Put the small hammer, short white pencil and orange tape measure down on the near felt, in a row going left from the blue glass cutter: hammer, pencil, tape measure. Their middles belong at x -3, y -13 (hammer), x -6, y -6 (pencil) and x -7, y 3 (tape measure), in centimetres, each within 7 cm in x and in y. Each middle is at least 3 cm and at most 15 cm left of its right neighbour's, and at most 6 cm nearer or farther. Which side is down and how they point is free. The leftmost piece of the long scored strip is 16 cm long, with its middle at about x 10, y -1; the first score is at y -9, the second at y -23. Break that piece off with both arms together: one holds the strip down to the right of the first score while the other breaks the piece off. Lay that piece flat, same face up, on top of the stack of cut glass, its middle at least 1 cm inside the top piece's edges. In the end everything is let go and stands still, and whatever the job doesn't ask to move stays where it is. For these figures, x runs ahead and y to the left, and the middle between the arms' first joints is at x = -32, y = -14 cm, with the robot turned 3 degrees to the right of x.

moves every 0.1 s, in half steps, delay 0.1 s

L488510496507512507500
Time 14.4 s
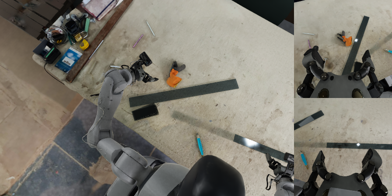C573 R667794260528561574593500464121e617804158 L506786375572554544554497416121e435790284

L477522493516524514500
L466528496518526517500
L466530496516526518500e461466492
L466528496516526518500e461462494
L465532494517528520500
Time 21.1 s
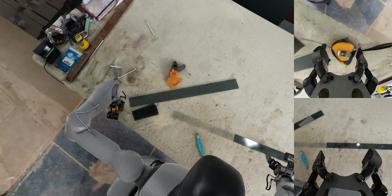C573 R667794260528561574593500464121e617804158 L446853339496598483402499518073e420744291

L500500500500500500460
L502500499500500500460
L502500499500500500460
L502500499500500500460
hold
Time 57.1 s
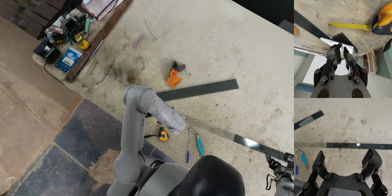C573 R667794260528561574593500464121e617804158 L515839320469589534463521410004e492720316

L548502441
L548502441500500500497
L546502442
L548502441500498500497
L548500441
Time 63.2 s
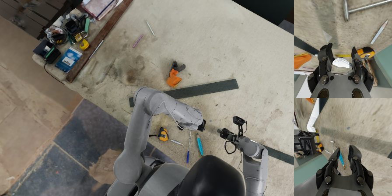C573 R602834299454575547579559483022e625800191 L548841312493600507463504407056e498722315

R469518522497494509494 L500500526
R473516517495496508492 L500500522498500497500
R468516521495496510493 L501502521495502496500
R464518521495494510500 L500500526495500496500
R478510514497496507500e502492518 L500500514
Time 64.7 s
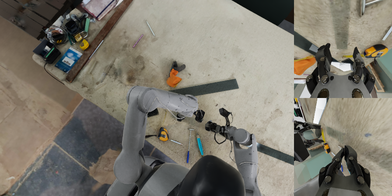C573 R587842308440570538570569483000e622798205 L549842322500600499461499408065e492724317

R497500502
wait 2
R489516505 L500520500
R481530507 L500534500
R476534503 L498536501500502500500
R484530501 L499530503
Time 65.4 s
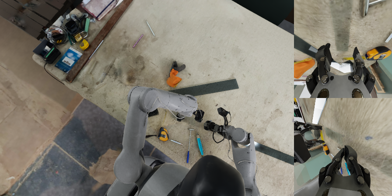C573 R585846310440570538571569484000e621798206 L549847322500600499461499408065e493727318

R493524500 L498526501
R496522498 L498522501
R496518498 L500516500
R496516498 L501514502
R497512499 L501510502
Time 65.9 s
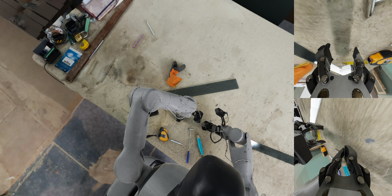C573 R584851310440570538571569484000e619799206 L549852322500600498461499408065e495730318

R496510498 L499506503e514496496
R496510498 L499506503e516492495
R498510497 L500504504
R499510498 L502502503
R499510498 L502502503
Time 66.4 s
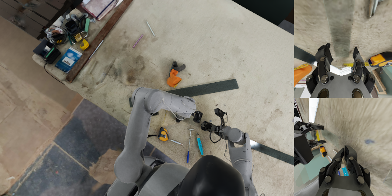C573 R583852310440570538570569484000e619800207 L549853322500600499461499408065e497730318

R499510498 L501504502
R499508498 L501504502
R498506497
R500506496
R500506496
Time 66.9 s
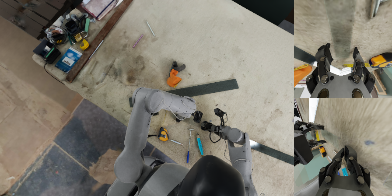C573 R583853311440570539570569484000e619800207 L549854323500600499461499408065e498730318

R500506496
R501506497
R501506497
R501506497
R501506497
R501506497
R501506497
R501506497
R501506497
R501506497 L500500500500500500460
R501506497 L500500500500500500460
R501506497 L500500500500500500460
R501506497 L499500498500500500460
R501506497 L499500498500500500460
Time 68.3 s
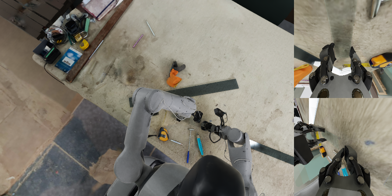C573 R583853311440570539570569484000e619800207 L549854323500600499461499408044e498730318

R501506497 L499500498500500500460
R501506497 L497500499
R501506497 L494500502
R501506497 L491500501
R501506497 L488498503
R501506497 L484496505500500504490
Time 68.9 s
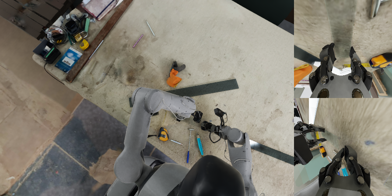C573 R583852311440570539570569484000e619800207 L548854323501600499461499408044e497730317

R502506496 L484494508502500506490e507486496
R502506496 L482488509504500507490e508482495
R502506496 L487484509504500507490
R502506496 L494486506
R502506496 L498488504
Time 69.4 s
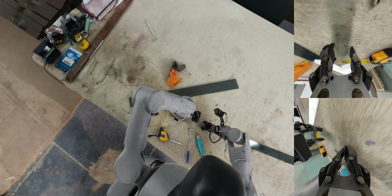C573 R583853311440570539570569484000e618800207 L545852324496600501461499408043e498727317

R502506496 L495488503501500502490
R502506496 L493486504
R502506496 L493486504502500503490
R502506496 L496486505
R502506496 L499492503
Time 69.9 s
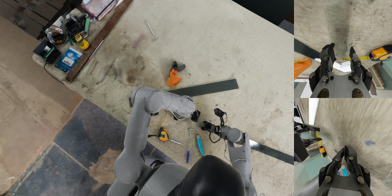C573 R583853311440570539570569484000e618800207 L543850325494600502461499408043e497725317

R502506496 L501494502
R502506496
R502506496 L501496502
R502506496
R502506496
R502506496
R502506496
R502506496
R502506496
R502506496
R502506496
R502506496
R502492496 L484480505500492500490
R502478496 L470462512499482498490
R507464496 L456456516501476497490
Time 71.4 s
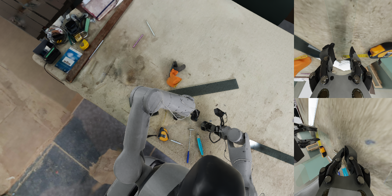C573 R583852309440571537571569483000e619800206 L540845326494600501466499406043e493723316

R512452500 L447460513501474497490
R522452500504502502514 L438474507501474497490
R527454497504502502509 L432484505501474497490
R532458494503500501513 L428494499499476498490
R532458494502500499506 L428498499499476498490
